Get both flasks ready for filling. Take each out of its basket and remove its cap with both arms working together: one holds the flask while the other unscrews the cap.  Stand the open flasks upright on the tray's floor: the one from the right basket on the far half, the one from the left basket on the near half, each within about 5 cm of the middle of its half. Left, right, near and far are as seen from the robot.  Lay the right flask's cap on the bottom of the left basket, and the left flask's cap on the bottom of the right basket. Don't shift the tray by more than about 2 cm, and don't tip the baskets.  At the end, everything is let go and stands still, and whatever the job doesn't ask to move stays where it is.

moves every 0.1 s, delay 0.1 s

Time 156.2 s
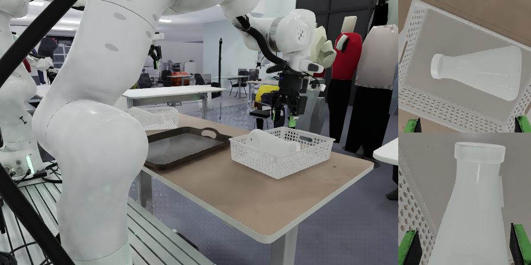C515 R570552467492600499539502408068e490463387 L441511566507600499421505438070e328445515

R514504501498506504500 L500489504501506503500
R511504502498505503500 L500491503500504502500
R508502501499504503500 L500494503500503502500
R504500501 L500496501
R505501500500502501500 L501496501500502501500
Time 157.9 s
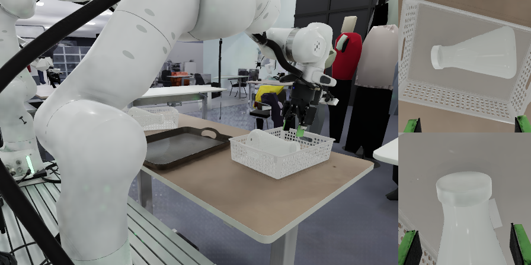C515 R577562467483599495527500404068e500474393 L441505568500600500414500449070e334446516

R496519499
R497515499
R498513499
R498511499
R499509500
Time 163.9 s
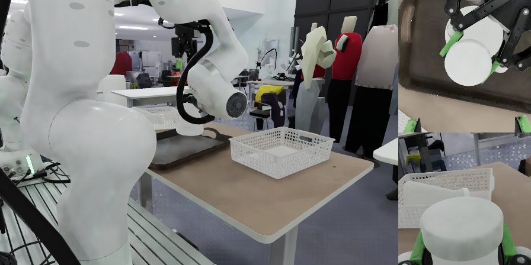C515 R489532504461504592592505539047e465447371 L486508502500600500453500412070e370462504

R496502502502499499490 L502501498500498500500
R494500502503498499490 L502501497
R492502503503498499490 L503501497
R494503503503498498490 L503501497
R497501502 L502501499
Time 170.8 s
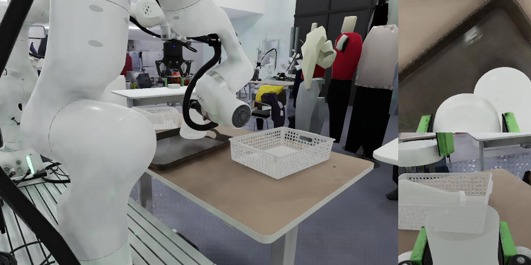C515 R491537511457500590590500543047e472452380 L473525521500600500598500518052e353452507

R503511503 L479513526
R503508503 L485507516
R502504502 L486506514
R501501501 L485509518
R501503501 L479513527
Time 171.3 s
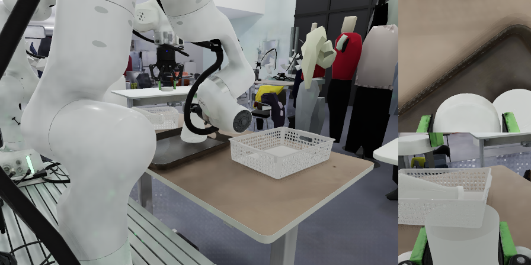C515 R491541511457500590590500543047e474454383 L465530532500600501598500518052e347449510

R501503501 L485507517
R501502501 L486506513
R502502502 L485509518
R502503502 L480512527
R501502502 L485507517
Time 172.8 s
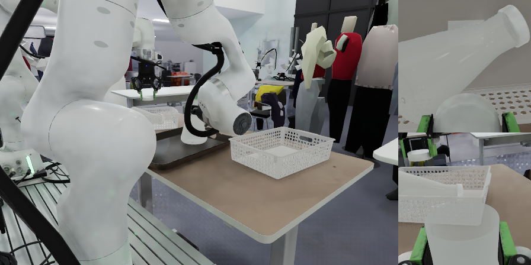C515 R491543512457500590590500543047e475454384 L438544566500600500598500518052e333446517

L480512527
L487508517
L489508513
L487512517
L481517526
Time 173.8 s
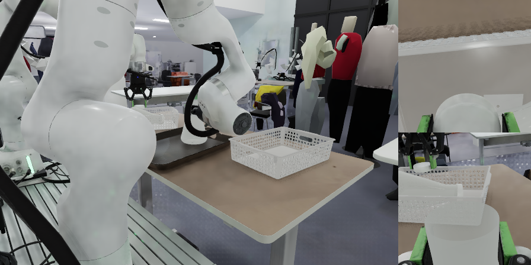C515 R491543512457500590590500543047e475454384 L423560586500600500598500518052e335447520

L500518500
L503519497
L502525498
L503520499
L502512498
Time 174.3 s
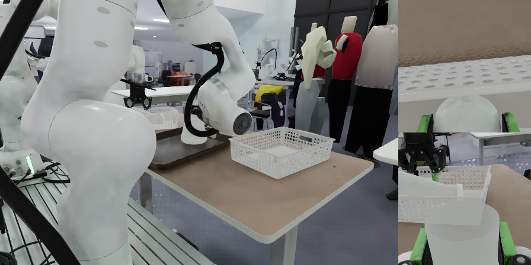C515 R491543512457500590590500543047e475454384 L422572588500600501598500518052e341448521

L502507497
L502507497
L502507497
Re496500503 L501508498
Re495500503 L502508498
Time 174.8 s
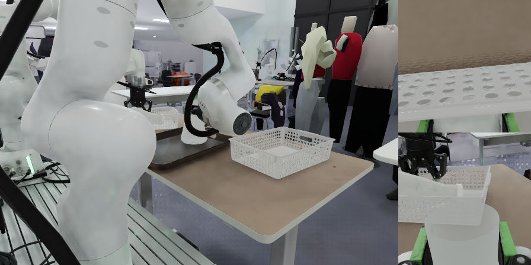C515 R492543512457500590590500543047e475454384 L422576588500600500598500518052e344449521

L503507497
L502508497
L502505497
L502502498
L501502498
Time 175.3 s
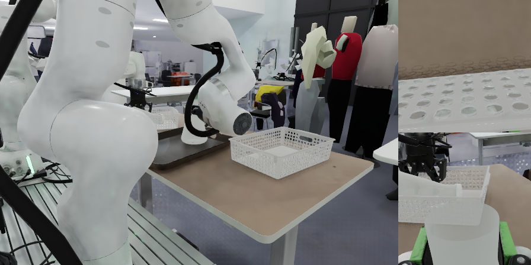C515 R492543512457500590590500543047e474454384 L422578588500600500598500518052e346450521

L501502498
L501502498
L501502498
L501502498
L501502498
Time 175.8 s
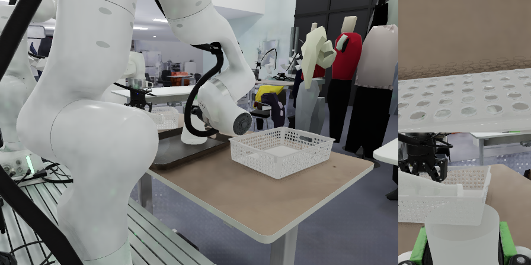C515 R491543512457500590590500543047e474454385 L422578588500600500598500518052e346450521

L501502498
R500500500500500500527 L501502498500500500514
R500500499500500500527 L501501498500500500510
R500500499500500500527 L501501498500500500510
R501499498500500500521 L502500498500500500505
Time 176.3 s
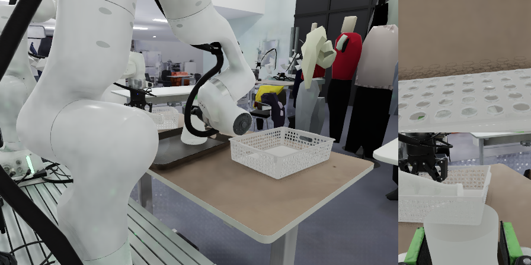C515 R492543512457500590590500543058e473454384 L422579588500600500598500518060e345450521

R505495490498501500512 L501486499500502500500
R509491481496502501500 L501473499499504500500
R510486473494503501500 L499462499499505501500
R509485471493503501500 L498462500499505501500
R508487471493503500500 L499465500499505501500
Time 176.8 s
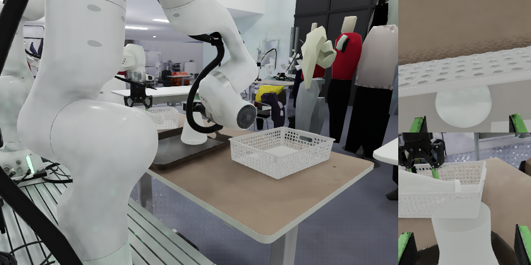C515 R495539504460505592592503540074e470450376 L423568587500600500599500513062e340448521

R506491481496502500500 L499477499499503501500
R502489478491504501500 L505477498499509501506
R500486473485507502500 L511475496498516502506
R497476468482509501500 L516476495497519502505
R492476471483508501500 L516486496496519502500
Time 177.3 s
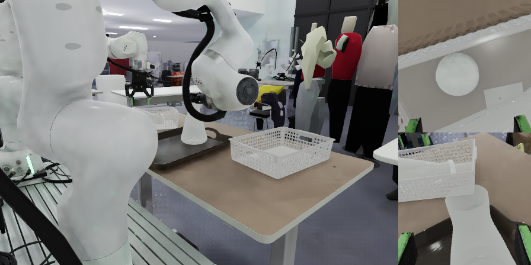C515 R498531490468521592595511530074e460445359 L426554586499600497600501494069e337447520

R492487477483508501500 L517500496497519502500
R494487478483508502500 L518500496497519502500
R494483476483508502500 L519499495497519502500
R493483475483508501500 L518501496496519501500
R494485474482508501500 L517503496496519501500
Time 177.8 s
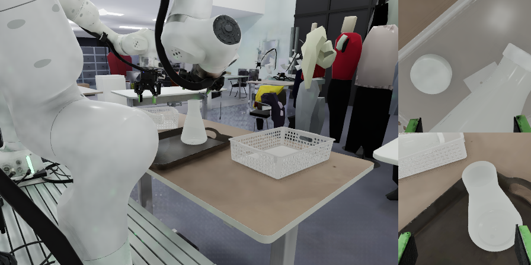C515 R495522478481548586597520511074e443446337 L435553584494600493591503459069e347450521

R494485474482508502500 L517503496497519501500
R495485475483508502500 L517502496497518502500
R496486478485507501500 L516501496497516502500
R497490484489505500500 L511501498498511501500
R498492488491504501500 L509500498498509500500
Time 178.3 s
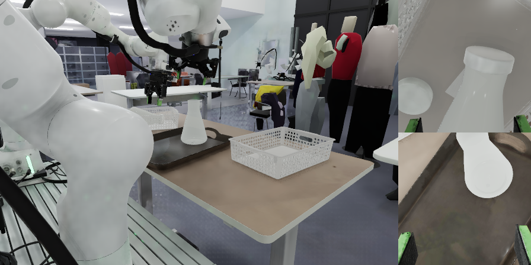C515 R492514465490569571597522492074e427451327 L443555583489599491573502432069e357455522

R498494490493504501500 L507499497498508501500
R499493491493504500500 L507500499499507501500
R498493493495503500500 L507500499499506501500
R499496494495502500500 L504500499499505500500
R500496494496502500500 L504499499499505500500
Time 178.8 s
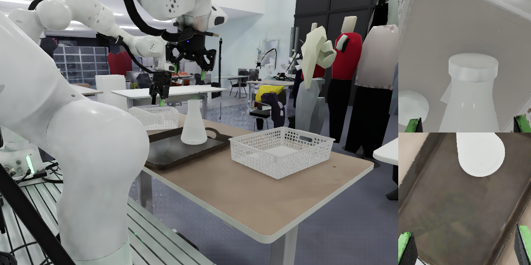C515 R491511461494577563596522483074e421454327 L447556582487599490564501423069e361457523

R499496494496502500500 L504500498499505501500
R498495494496502500500 L505500498499504501500
R499497495496501500500 L504499500500503501500
R500498498 L502499500
L499498499
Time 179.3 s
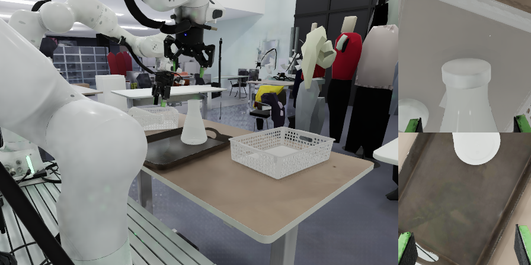C515 R491509458495581559596521480074e418455327 L449556582486599490558500419069e363459523

L499498499
L499498499
hold
hold
hold
hold
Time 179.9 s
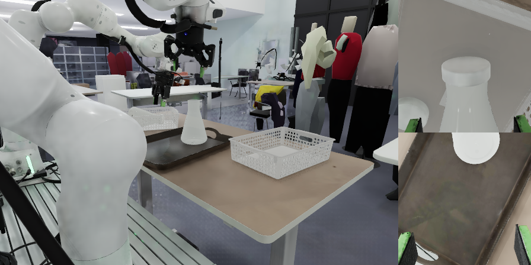C515 R491509458495581558596521479074e418455328 L449556581486599490558500418069e363459523

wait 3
L498512499
L496525498
L496533498
L497528498
L498520498
L498516498
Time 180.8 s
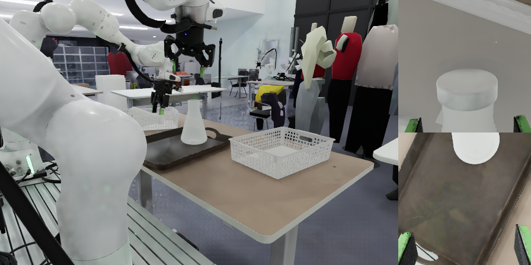C515 R491509458495581558596521479074e418455328 L447567580485598491558501419069e364460523

L499514499
L500511499
L500509500
L500509499
L500509500
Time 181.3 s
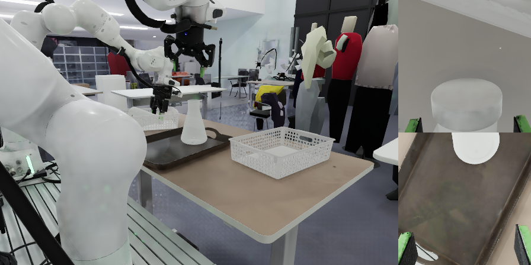C515 R491509458495581558596521479074e418455328 L446573580485598491558501419069e365460523

L500508500
L500507500
L500505500499500499460
L501504500499500499460
L501502500499500499460
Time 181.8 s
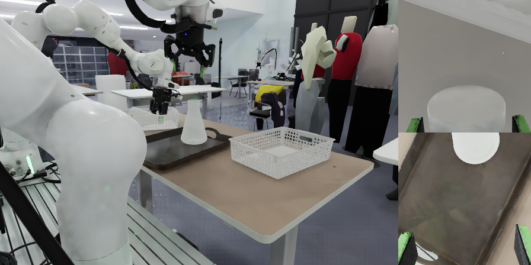C515 R491509458495581558596521479074e418455328 L445576579486598490558501419062e366461523

L501502500500500499460
L501502500500500500460
L501502500500500500460
L501502500500500500460
L501502500500500500460
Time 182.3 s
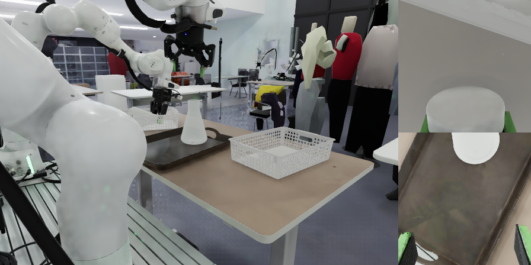C515 R491509458495581558596521479074e418455328 L445576579486598490558500419047e366461523

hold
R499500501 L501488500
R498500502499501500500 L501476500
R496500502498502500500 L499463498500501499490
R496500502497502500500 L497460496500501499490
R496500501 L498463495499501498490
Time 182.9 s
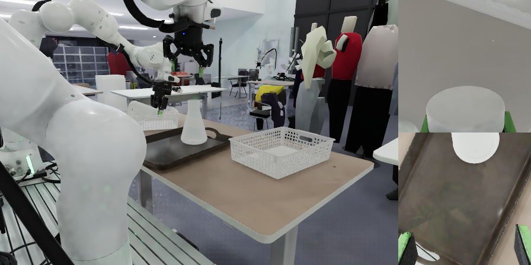C515 R490509459496582557595520477074e418455328 L446566579488599490557499418045e362458523

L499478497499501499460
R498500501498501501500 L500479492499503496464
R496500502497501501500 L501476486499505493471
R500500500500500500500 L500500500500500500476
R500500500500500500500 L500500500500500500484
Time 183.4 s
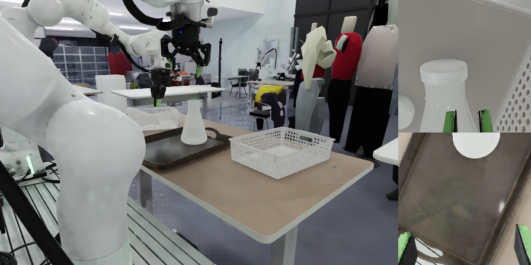C515 R488509459496584554595520475074e417455330 L447553575494599489554494416012e355454521

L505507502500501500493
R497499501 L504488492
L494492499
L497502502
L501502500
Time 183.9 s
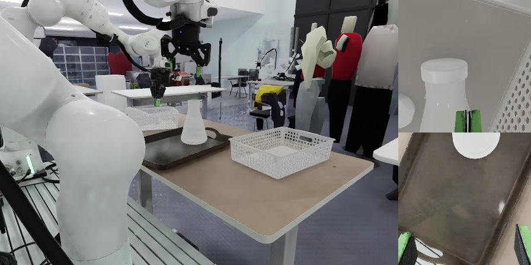C515 R488509459497584554595520475074e417455330 L448554575494599489554494416000e355454521

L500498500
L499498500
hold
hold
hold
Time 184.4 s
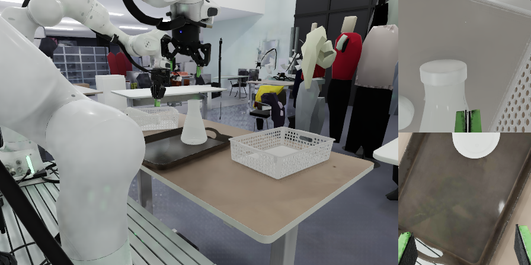C515 R488509459496584554595520475074e417455330 L448554575494599489554494416000e355454521

L498503502501501501540
L496506504501501503540
L495509506501501503540
L496509507501501503540
L495514508501501504540
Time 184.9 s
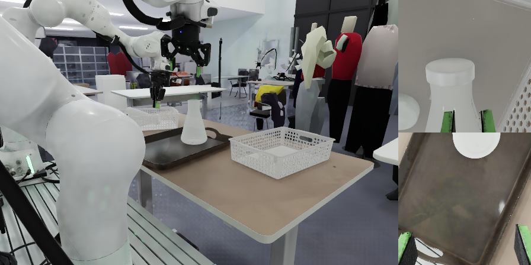C515 R488509459496584554595520475074e417455330 L446557577490599490553497415028e357455521

L493520508501501505540
L494527505501501503532
L497525502501501501524
L497521499500500500515
L498517499500500500507
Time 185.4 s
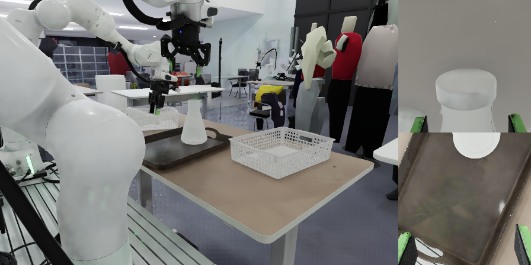C515 R488509459496584554595520475074e417455330 L443567579485598491552501415065e361457522

L499513500
L499511500
L500509500
L500509499
L500509499
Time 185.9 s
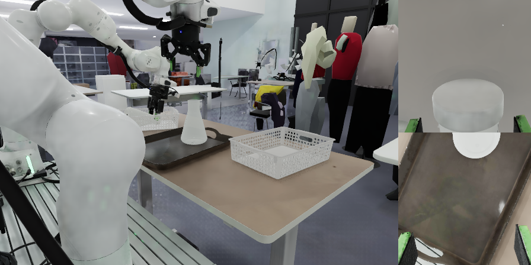C515 R488509459496584554595520475074e417455330 L442573578485598492552501415069e362458523

L500508500
L500508500
L501506500500500500460
L501504500500500499460
L501501500500500499460
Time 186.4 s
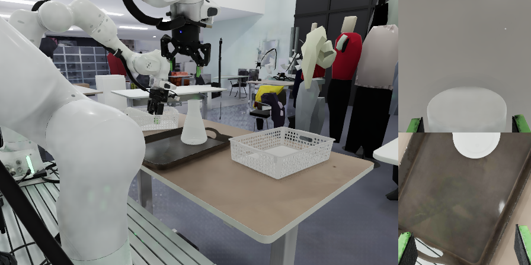C515 R488509459496584554595520475074e417455330 L441576578485598492552501415062e363458523

L500501500499500500460
L500500500499501500460
L501500500500501500460
L501501500500500500460
L501501500500500500460
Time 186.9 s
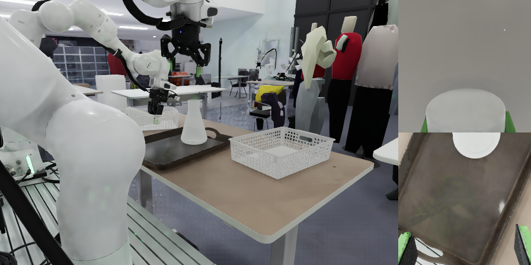C515 R488509459496584554595520475074e417455330 L441576578485599491551500414047e363458523

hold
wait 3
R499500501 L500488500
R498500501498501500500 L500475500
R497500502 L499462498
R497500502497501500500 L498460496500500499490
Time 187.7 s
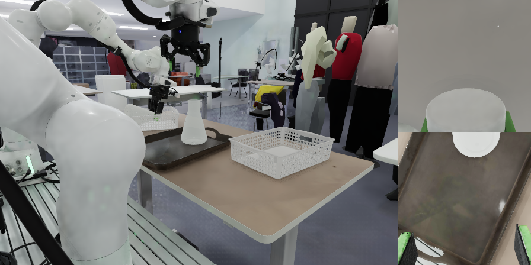C515 R488509459497585553595520474074e417455330 L442570578486599491551500414047e361457523

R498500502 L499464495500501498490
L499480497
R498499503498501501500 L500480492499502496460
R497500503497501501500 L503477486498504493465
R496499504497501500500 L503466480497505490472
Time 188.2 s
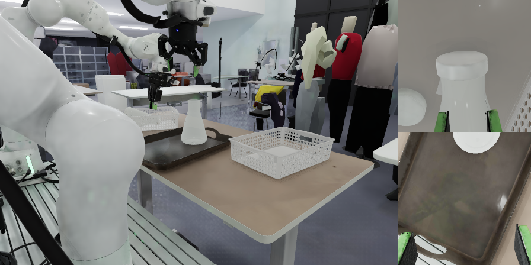C515 R486509460497586550594519472074e417455331 L443556575490599491549497413026e354453521

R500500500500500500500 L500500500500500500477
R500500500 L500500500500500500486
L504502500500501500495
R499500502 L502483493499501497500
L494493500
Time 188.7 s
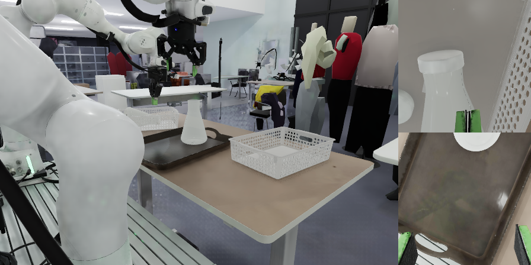C515 R485509460497587549594519472074e417455331 L444550572496599489545493411000e350451520

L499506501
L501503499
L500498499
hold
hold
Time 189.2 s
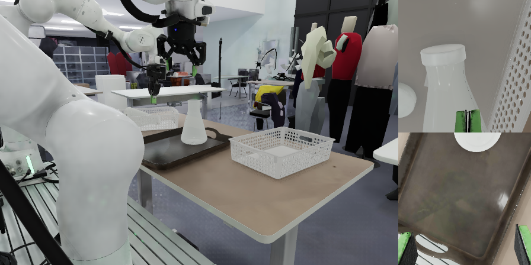C515 R485509460497587550594519472074e417455331 L443550572495599489545493411000e348451520

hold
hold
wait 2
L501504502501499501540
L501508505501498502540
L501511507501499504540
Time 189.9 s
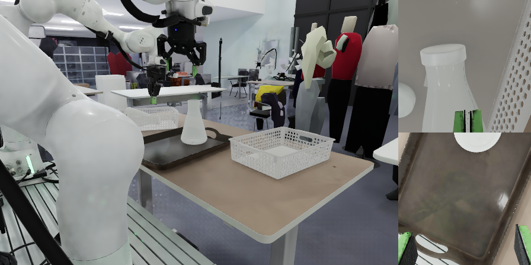C515 R485509460497587550594519472074e417455332 L444551573495599490547493412007e349451520

L501510508501499504540
L501510508501499504540
L500510508501498504540
L499519507501498504532
L499527507502498504524
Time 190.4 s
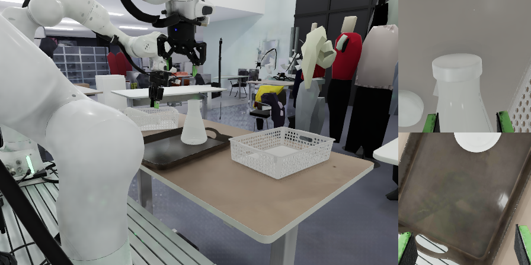C515 R485509461497587550594519472074e417455332 L444557576488599491549498413048e356454521

L498530504501499502516
L497525501501500501507
L496517498
L497514498
L498512499
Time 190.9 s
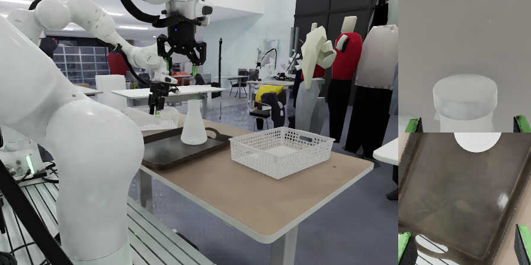C515 R485509461497587550594519472074e417455332 L443569577485599492551500414068e361457522

L498510500
L498508500
L499507499
L499508499
L499508499
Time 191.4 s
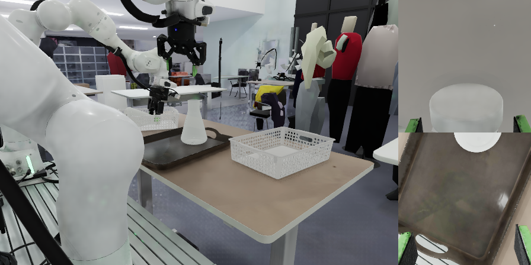C515 R485509461497587550594519472074e417455332 L442574577485599492551501414068e362458523

L499506500
L500503500499500500460
L500501500499500500460
L499501500499501500460
L500500499500501500460
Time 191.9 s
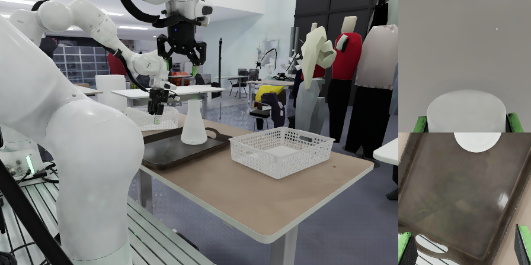C515 R485509461497587550594519472074e417455332 L442576577485599492551500414053e362458523

L500500499500500500460
L500500499500500500460
L500500499500500500460
L499498499500500500460
L499495500
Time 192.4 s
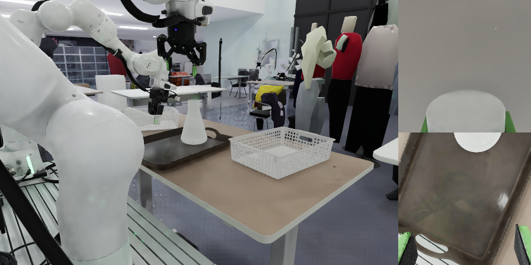C515 R485509460497587550594519472074e417455332 L442576577485599492551500414047e362458523

L499490501
L499487501
L499491500
L499497500
hold
